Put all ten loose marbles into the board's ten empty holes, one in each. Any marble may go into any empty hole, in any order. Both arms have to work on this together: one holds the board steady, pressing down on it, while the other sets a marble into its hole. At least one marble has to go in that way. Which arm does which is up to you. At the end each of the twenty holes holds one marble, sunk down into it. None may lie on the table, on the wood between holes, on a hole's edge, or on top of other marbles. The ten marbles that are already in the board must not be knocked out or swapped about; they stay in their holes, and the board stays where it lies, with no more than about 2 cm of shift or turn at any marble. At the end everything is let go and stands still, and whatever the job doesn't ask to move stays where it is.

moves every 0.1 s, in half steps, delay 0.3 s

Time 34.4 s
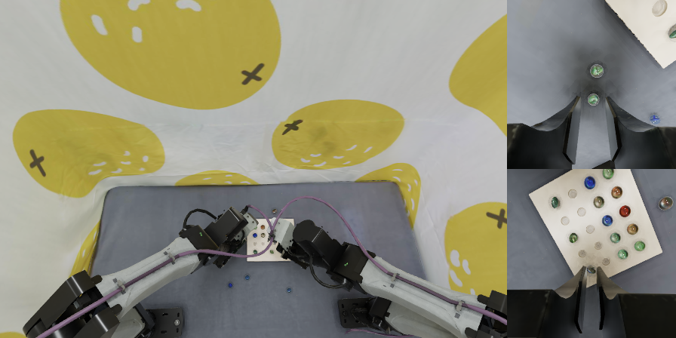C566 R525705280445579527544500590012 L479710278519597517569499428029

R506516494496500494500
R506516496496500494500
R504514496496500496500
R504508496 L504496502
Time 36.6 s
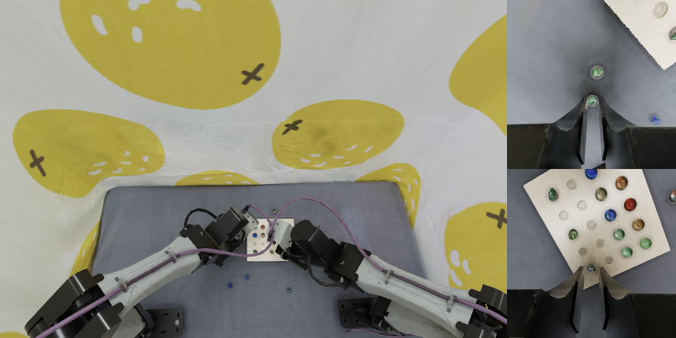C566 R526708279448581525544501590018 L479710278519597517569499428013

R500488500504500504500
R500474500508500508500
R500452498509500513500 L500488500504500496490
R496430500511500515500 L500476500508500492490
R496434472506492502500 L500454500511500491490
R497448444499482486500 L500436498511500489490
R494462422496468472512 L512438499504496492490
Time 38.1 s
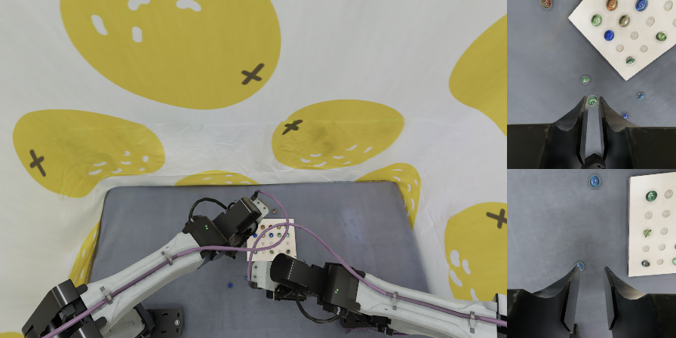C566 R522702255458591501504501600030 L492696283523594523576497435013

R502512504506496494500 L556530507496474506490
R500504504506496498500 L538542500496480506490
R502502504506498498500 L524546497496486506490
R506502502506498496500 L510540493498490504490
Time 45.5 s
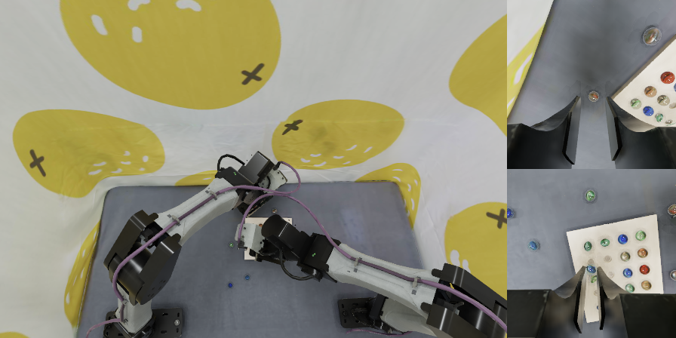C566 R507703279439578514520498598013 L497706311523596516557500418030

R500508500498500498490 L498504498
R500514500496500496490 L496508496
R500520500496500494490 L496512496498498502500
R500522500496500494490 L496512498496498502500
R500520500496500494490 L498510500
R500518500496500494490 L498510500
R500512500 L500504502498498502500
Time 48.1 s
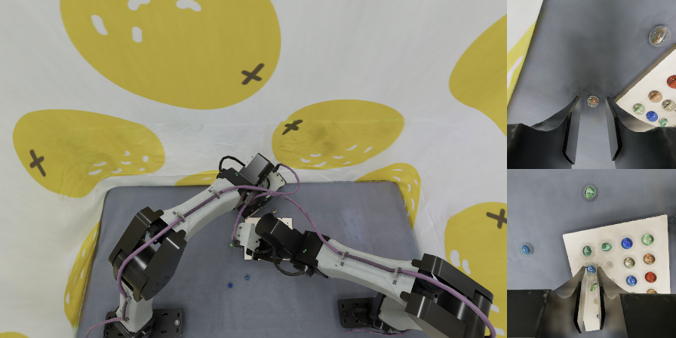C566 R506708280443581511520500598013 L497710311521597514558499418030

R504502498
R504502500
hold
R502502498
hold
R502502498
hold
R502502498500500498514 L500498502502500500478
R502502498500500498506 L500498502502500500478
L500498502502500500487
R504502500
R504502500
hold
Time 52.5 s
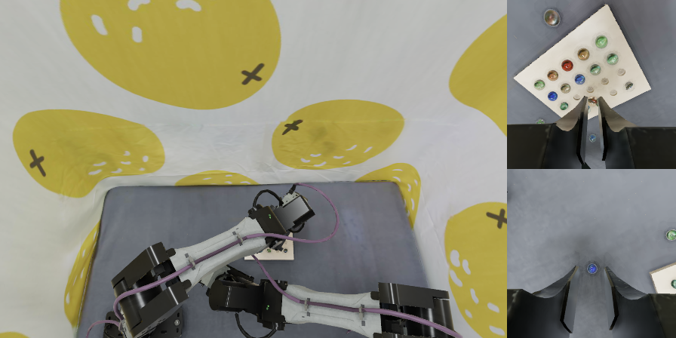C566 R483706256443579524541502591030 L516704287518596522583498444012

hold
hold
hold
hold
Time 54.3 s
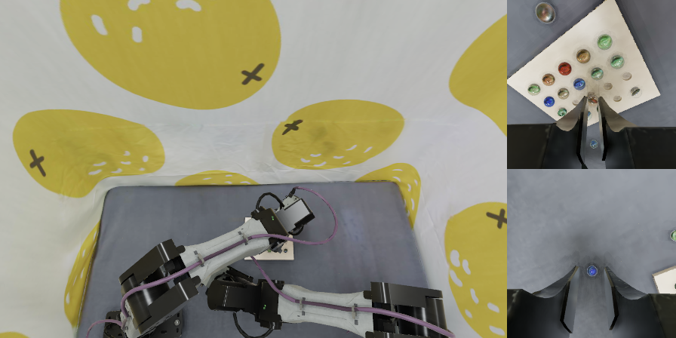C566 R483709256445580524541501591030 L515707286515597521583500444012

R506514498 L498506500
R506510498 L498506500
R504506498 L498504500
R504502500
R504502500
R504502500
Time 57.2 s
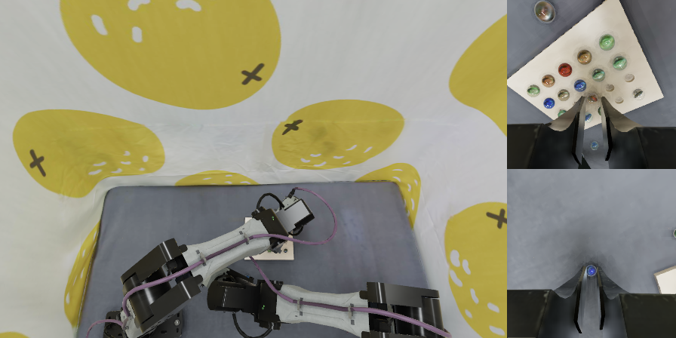C566 R484710256447581524541500591013 L515709286514597521583500444018

L504470500502500492500
R500488500500500502490 L504450502504500492500
R500476500500500506490 L506428504505500490500
R502454500500500508490 L512416537505508490500
R502434502499500510490 L520408571507514490500
R523418517501494510490 L525428596504526492512
R536410534501490512490 L512468607500534498512
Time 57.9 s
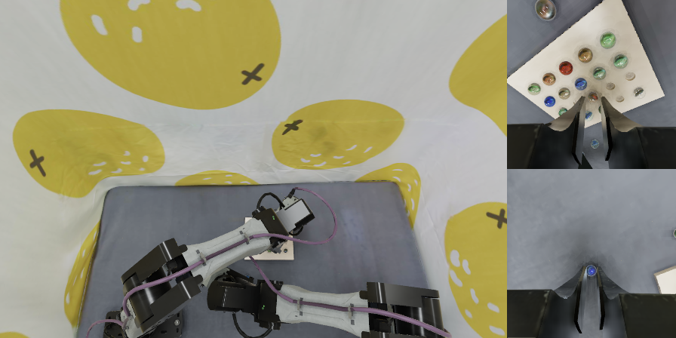C566 R484710256447582524541500591013 L515707286513597521583501444018

R557426549503482510490 L499524592494538508508
R577452556504476504490 L496554574489540511500
R585478551504468500490 L498552542490534507500
R582484545504462500490 L501540522494528502500
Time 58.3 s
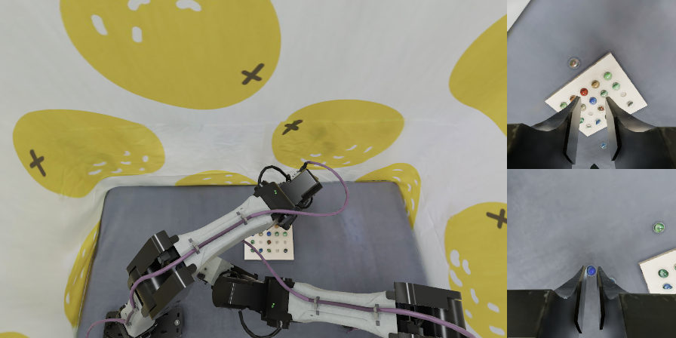C566 R489699261444579525542501591013 L521696305521594526577500436030

R576486542504460504490 L500524504496518498500
R572486542504458506490 L504514502496512496500
R570494540504458508490 L502512502496508496500
R566502538504460508490 L502512502496506496500
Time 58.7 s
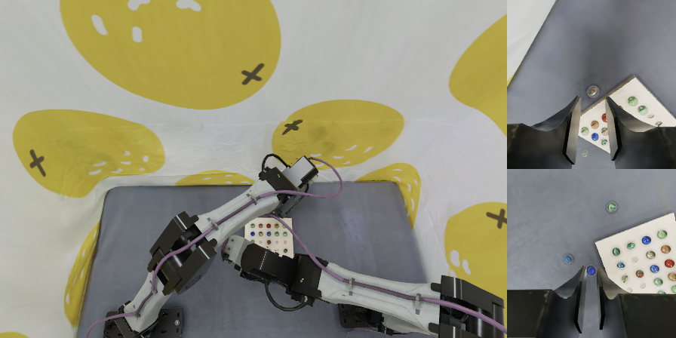C566 R503698272444580522534498594013 L520705311518596520569502427030

R547510521504464508490 L502510502496506496500
R526516505504468508490 L502508502496506494500
R504510492503474510490 L504510502496506494500
R490504491503480512490 L502508502496504494500
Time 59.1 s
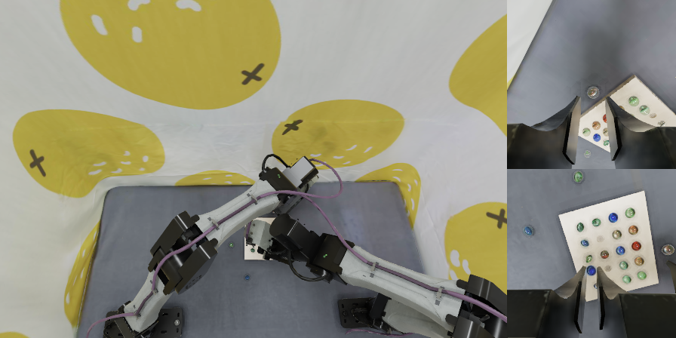C566 R515700281444581518526498596013 L520705311518596520568502426030

R484496497503486514490 L500508502
R484492501503488514490 L498508502
R486492501503490512490
R488492499501490512490
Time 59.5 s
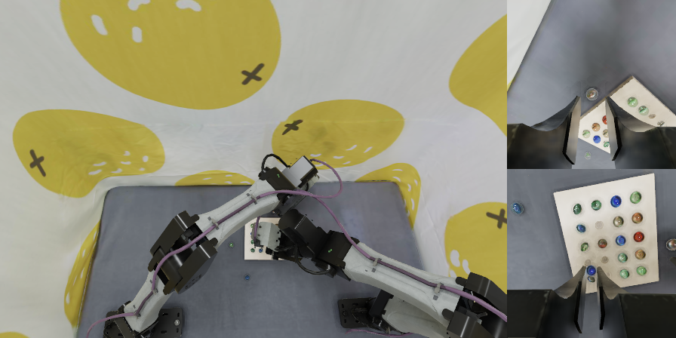C566 R518704281443582513518498598013 L521706311521596519566500425030

R488494499501492510490
R488494499501492510490
R490494499502492508490
R492494500502494506490
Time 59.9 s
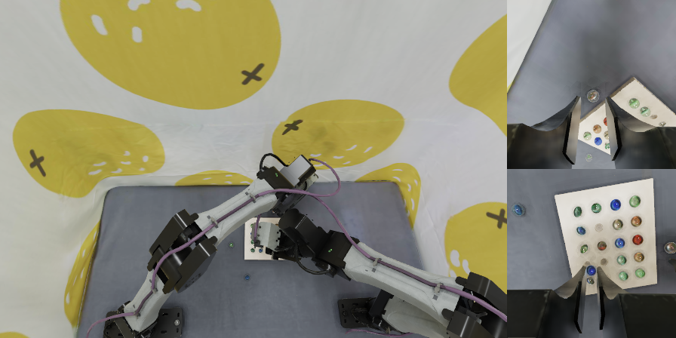C566 R518704281442581512517498599013 L521706311522596518566499425030

R494494500502498504490
R498496500
hold
hold
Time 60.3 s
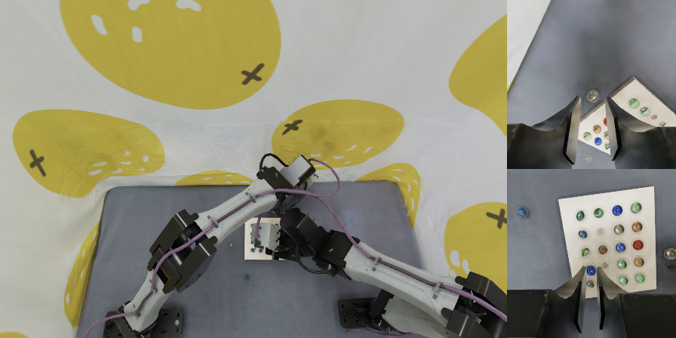C566 R517703281439579511514497599013 L521706311522596518566499425030

hold
hold
hold
hold
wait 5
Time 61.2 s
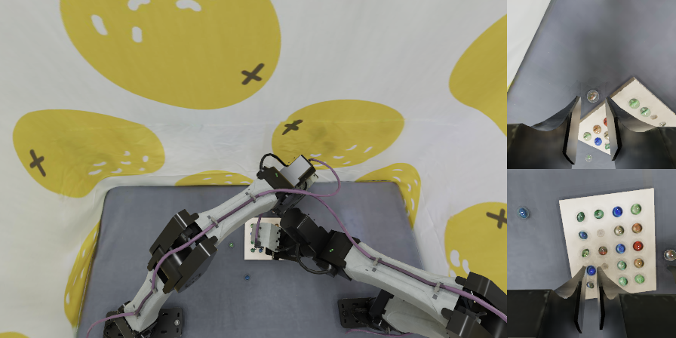C566 R517703281439578511514497599013 L521706311522596518566499425030

hold
R502506498 L498504498
R504512496498500496490 L496508496500500504500
R506518494496500496490 L496512496
R506522496494500494490 L498512498498500504500
R508526496494500492490 L498512498
R506528494492500492490 L500512498
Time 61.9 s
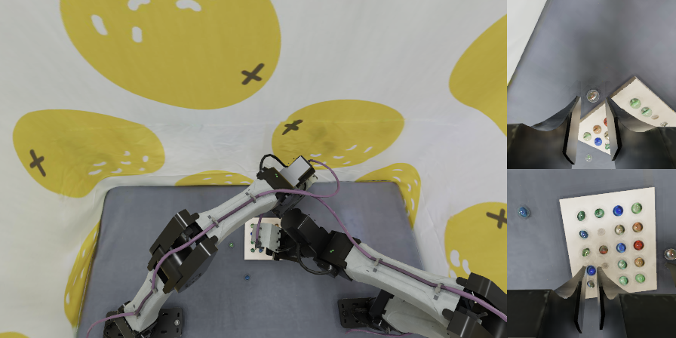C566 R517703280439578511514497599012 L520707310521596517566499425030

R506528494492500492490 L502504500
R504526494494500492490 L502500502
R504522496494500494490
R504520496494500494490
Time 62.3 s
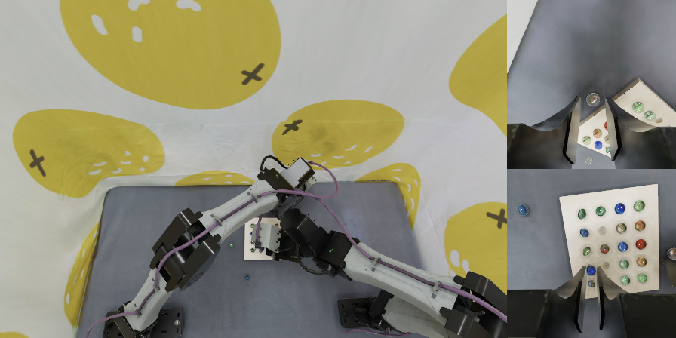C566 R517705280440579510514498599012 L520710310519597516566499425030

R504518498496500494490
R502516496496500496490
R502516498496500496490
R502514498
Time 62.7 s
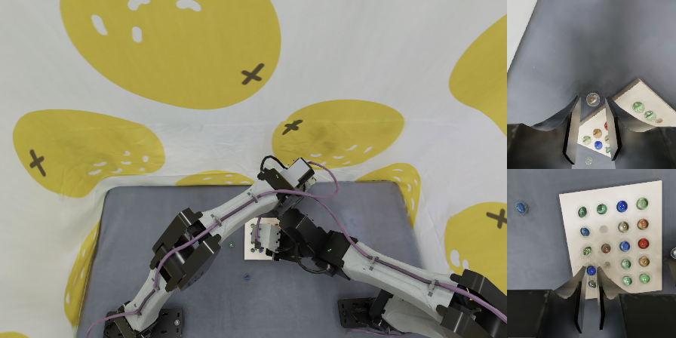C566 R518705280441580509514499599012 L520710310519597516566499425030

R500508500
hold
hold
hold
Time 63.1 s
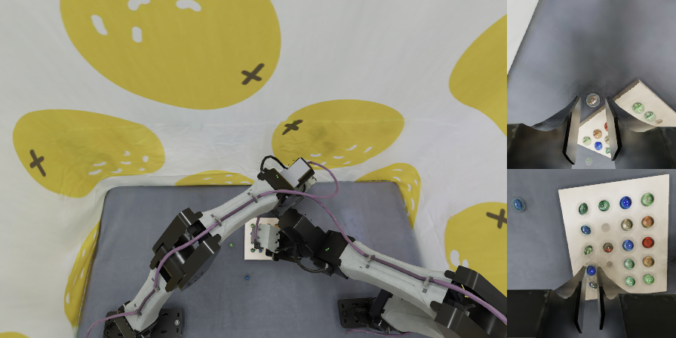C566 R518708279443582508514500599012 L520710310520597516566499425030

hold
hold
hold
R500500500500500500514 L500500498500500502478
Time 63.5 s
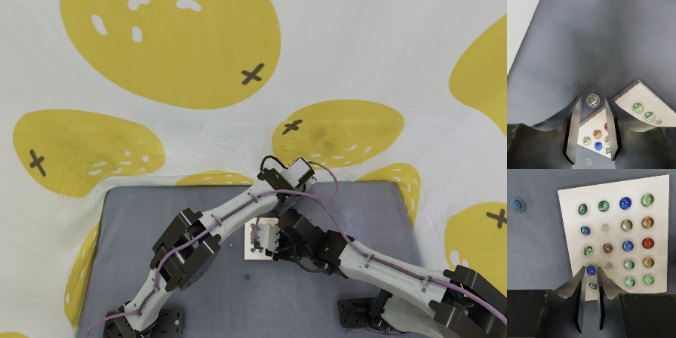C566 R518708280442581508514500599012 L520710310520597516566499425030

R500500498500500500506 L500500498500500502478
L500500500500500502487
L500500500500500502493
L500500500500500502493
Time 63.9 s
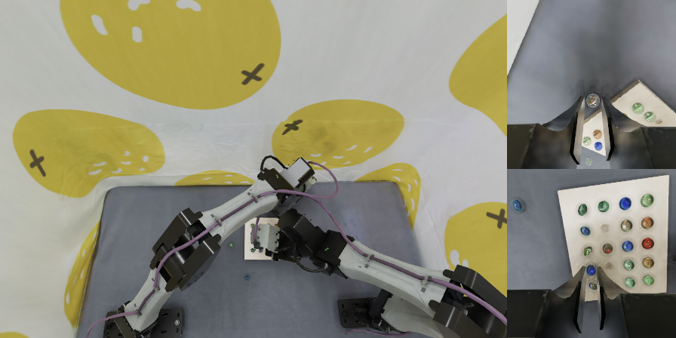C566 R518708280442581508514500599022 L520710310520597516566499425015

L500500500500500502493
hold
R502488500502500504500
R502476500506500506500
R500458500507500510500 L500488500500500498490
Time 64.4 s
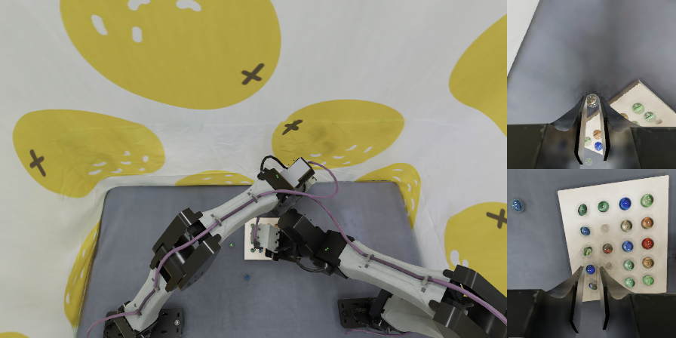C566 R518708280442581508514500599018 L520710310520597516566499425015

R496438500509500513500 L500476500502500496490
R488438493509506519500 L500458498504500494490
R483448481507510522500 L500438498504500494490
R476462471506518532512 L497426486504508494490
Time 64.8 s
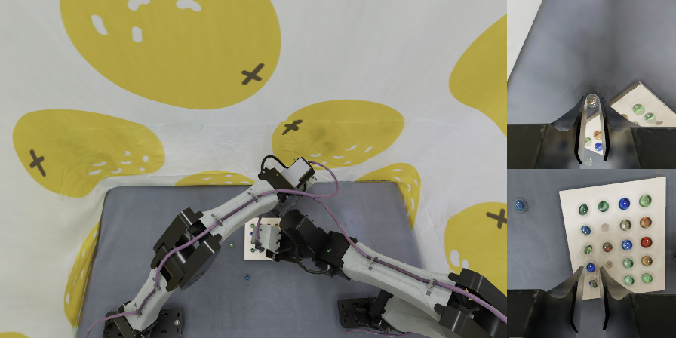C566 R517704280439578511514497599018 L520710311519597516566499425015

R466470470508526542512 L493414476504514494490
R453468479511534551508 L490410463506526492490
R442458491515538559500 L487412453509534490490
R434450498518542565500 L483426439507540490490
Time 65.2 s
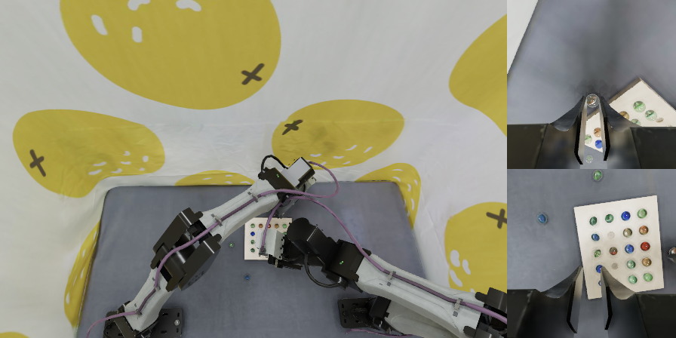C566 R516700274431571513517498598030 L519709309518597515565500424015

R432442504520546571500 L487442437505544490490
R430438506518544569500 L491454437503544488490
R431442508516544565500 L495460440503546486490
R433440508513538555500 L497462442505546484490
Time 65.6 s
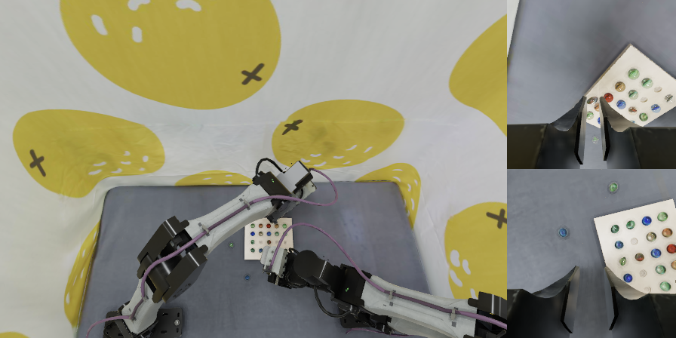C566 R510702266420555525529499596030 L514702302518597514553502415015

R436440506509532547500 L503462444505546482490
R442446505506526536500 L505470446505544482490
R444458501502520528500 L505478448505540480490
R450474501503516522500 L508490460505530482490
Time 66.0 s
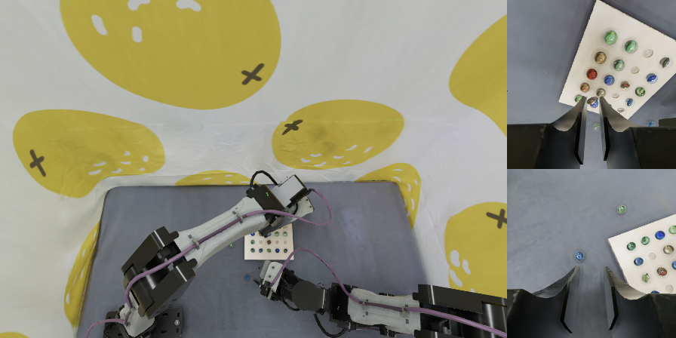C566 R502703262416539536540500592030 L510702293518598508535501406015

R460488504501514518500 L512498473505522482490
R471492508501512516500 L521492487505514480490
R475484511501512518500 L520488493505510480490
R473470511503510520500 L522476495503508480490
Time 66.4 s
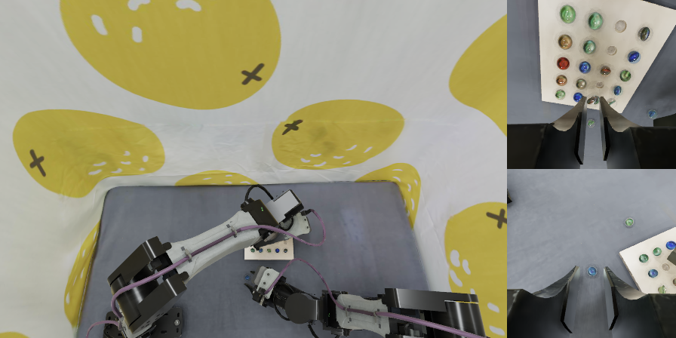C566 R497704260415535540543501590030 L507705287519598505522500403015

R475466511503508518500 L522472495503506482490
R477468509503508516500 L518470493503506484490
R481470509503508514500 L516470493503506484490
R481474509501508512500 L516470493501506484490
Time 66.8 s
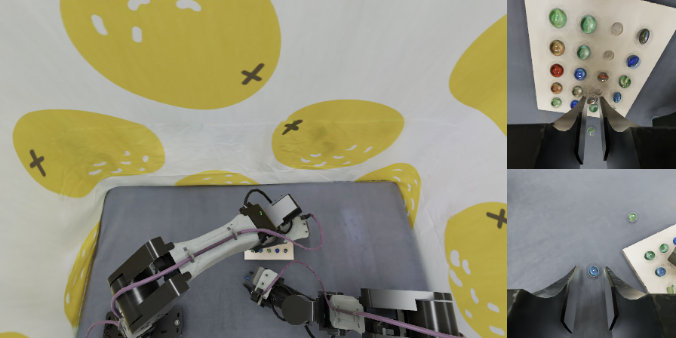C566 R496706260416534541545502589030 L507708286521598505519501402015

R483476509501508510500 L515470491501506486490
R486480507502506508500 L514472493501504486490
R492486504502504506500 L512476497503502490490
R496492502 L508488496500502494490
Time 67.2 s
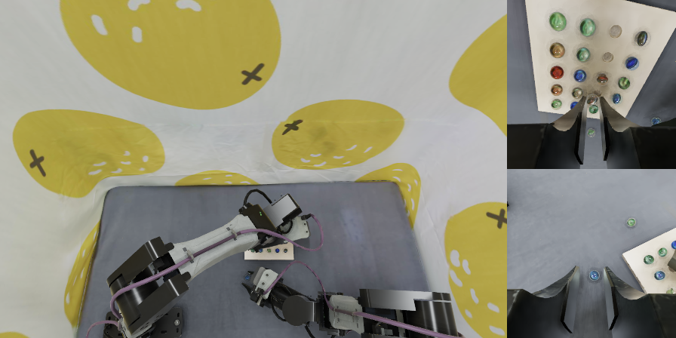C566 R495704261415531543546503589030 L508707286523597505519500402015

hold
L498504498
L498504500
L498504502
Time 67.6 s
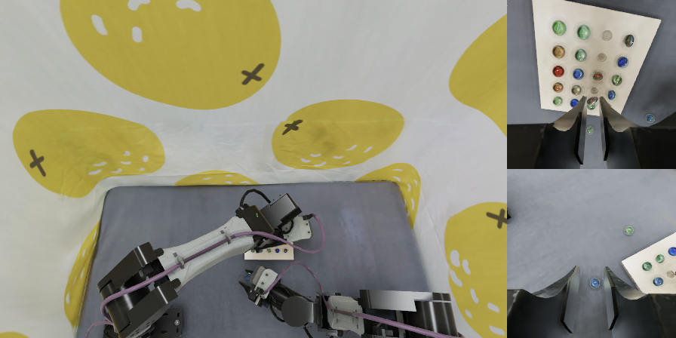C566 R494703261415529545548504588030 L510704286528596505517500401015

L498504502
L498504502
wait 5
R504508500500498496500 L498506500
R506514500 L498508498
R508520498498500492500 L496514498498500504490
R510526499499500490500 L494516498
R512526499499500490500 L494518498498500506490
R514532499499498488500 L494522498496500506490
R514532499499498488500 L494524498496500508490
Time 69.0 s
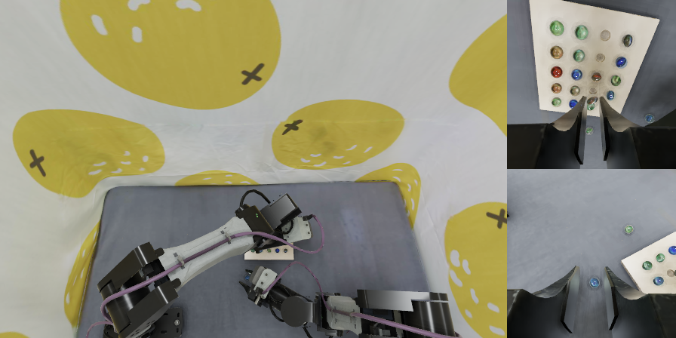C566 R494704261416529545548503588030 L510704285528596505517500401015

R514530499501498488500 L492526498496500508490
R512526499501498490500 L494522496496500506490
R510522499500498492500 L496518498498500506490
R508516500500498494500 L496516498
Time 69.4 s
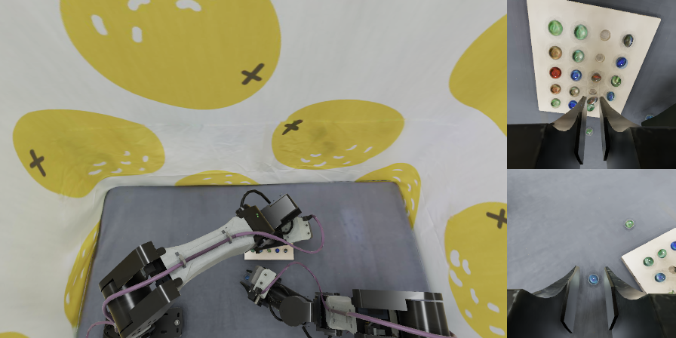C566 R495706261417532545548502588030 L509706285527596504517500401015

R506510500 L496516498
R506506500 L496514500
R506506500 L496514500
R506506500 L496512500
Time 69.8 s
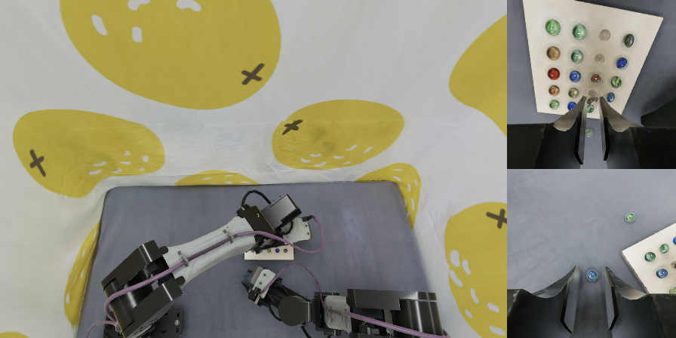C566 R495708261417534545548501588030 L509706285527596504517499401015

R506506498 L498506500
R506506496
R506506496
R506506498
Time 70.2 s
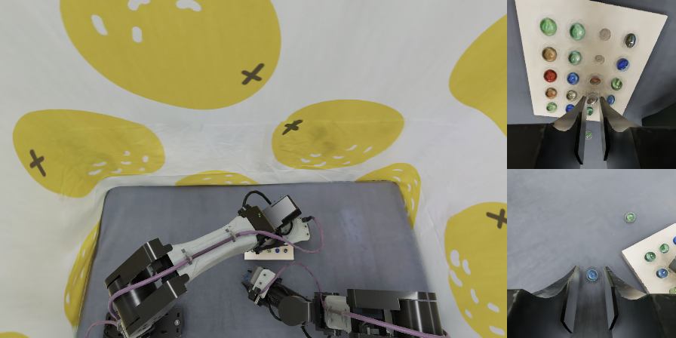C566 R495708261418534545548501588030 L509708285525597503517498401015

R506506498
R504504498
hold
hold
hold
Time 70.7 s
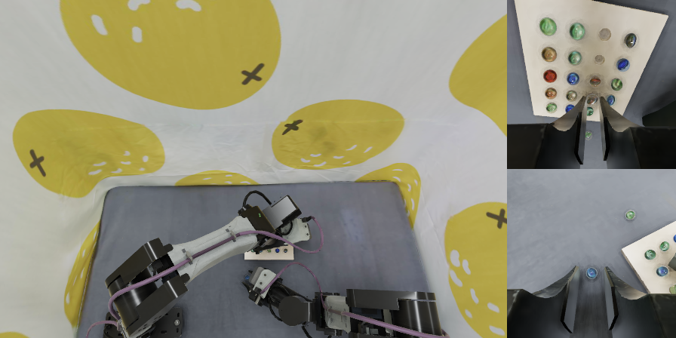C566 R496709261418535545548501588030 L509708285525597503517499401015

R500500500500500500478 L502498500500498500514
R500500500500500500478 L502498500500498500505
R500498500500500500486
R500500500500500500495
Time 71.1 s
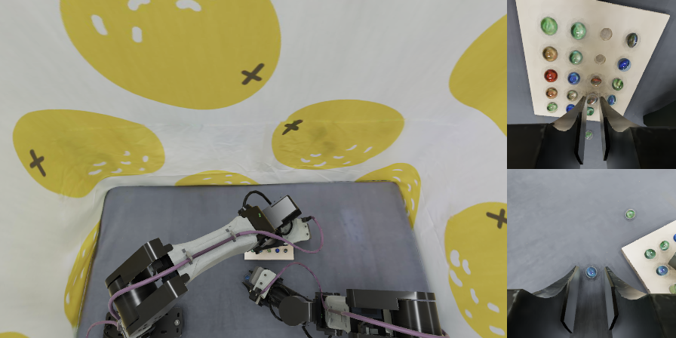C566 R496709261418535545548500588021 L509708285525597503517499401016

R500500500500500500495
R500500500500500500495
hold
L500488500502500496500
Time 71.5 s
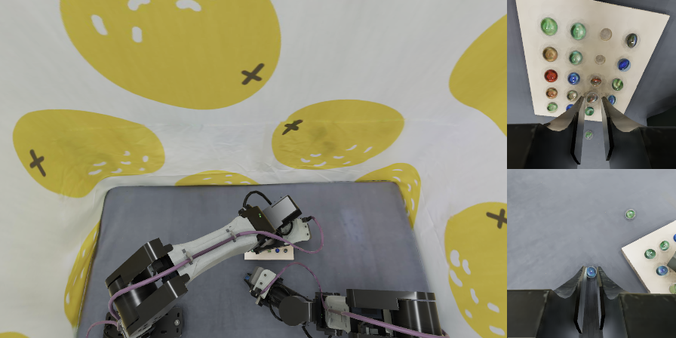C566 R496709261418535545548500588013 L509708285525597503517499401020

L500476500502500494500
L498458500504500492500
L498438500505500490500
R500488500500500504490 L482428501505486490500
R500476500500502506490 L468422502505474490500
R500454502499500510490 L452436501502454492511
R500434502499500512490 L436456500500438494511
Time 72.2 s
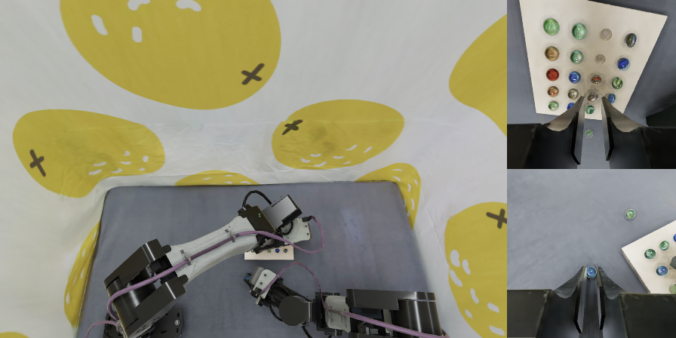C566 R496709261418535545548500588013 L509705285526596504517500401020

R511432515496506504490 L418482499496428498507
R525450525490512491490 L416494501496422498500
R542478540483522477490 L422498504498420498500
R550498545476528469490 L429500508500420494500
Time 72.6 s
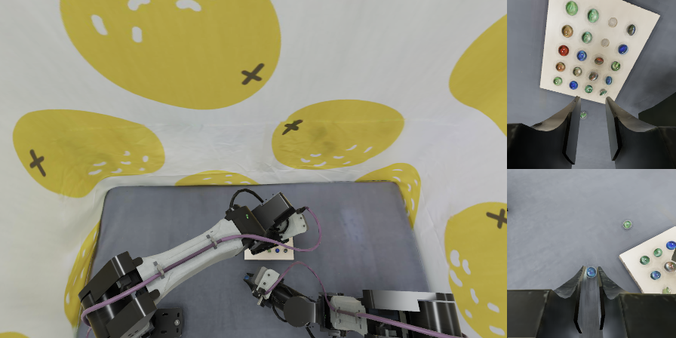C566 R496700261415528544547504588013 L503698284528595511539500408030

R552508545470532466490 L441508511504426492500
R558514545466534464490 L447518513506432492500
R562518545466534464490 L465526514506448492500
R564516544466534466490 L479530515506462492500
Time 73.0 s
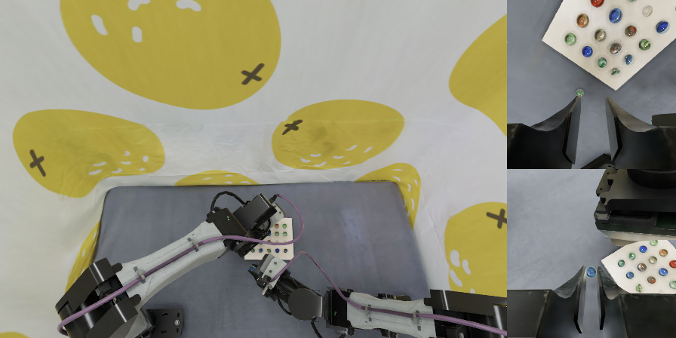C566 R501694268423537551557506582013 L492700283520597517569499428030

R566514540466534470490 L491520516508476492500
R564508540465534472490 L495516514508484492500
R562506537467536474490 L493510512506490494500
R560504537467536474490 L491508510504492496500
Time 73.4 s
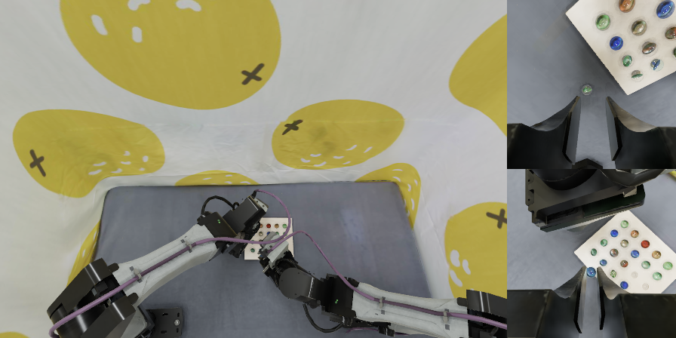C566 R509696277439555556571507570013 L489705284516596521582499442030

R558514535469532474490 L490504507504494498500
R560526533471530474490 L488504507502494498500
R553536521477522479490 L488504505
R539538510483516485490 L488504505
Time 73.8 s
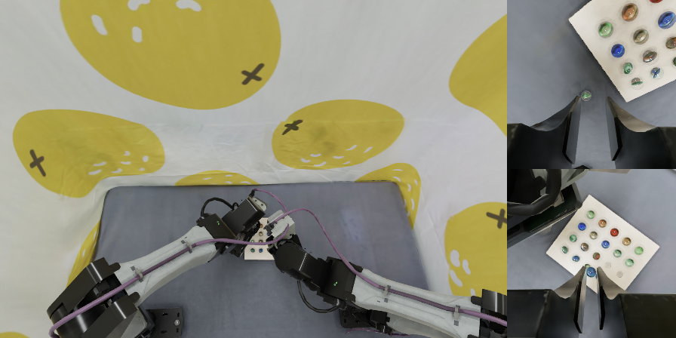C566 R516696285455568558582507556013 L489706284518596523583498444030

R522526503488510491490 L490504503
R512520499492508496490 L494500504
R508510498494506498490 L498496504
R508506500496506500490 L502494504
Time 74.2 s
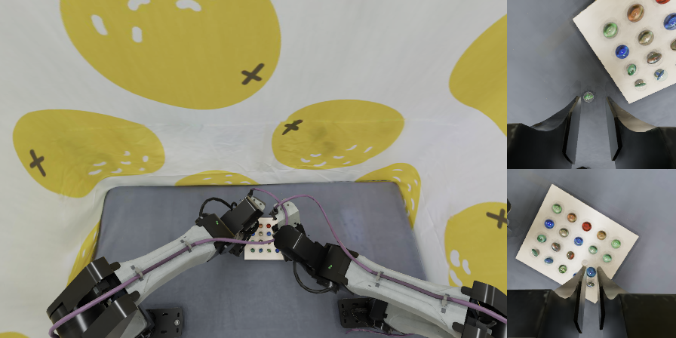C566 R522702288466576555587503549013 L488707285517596523584498446030

R508504500496506500490 L502494502
R508504500496506500490 L500494500
R508504500496506500490 L500494500
R508504500496506500490 L500494500
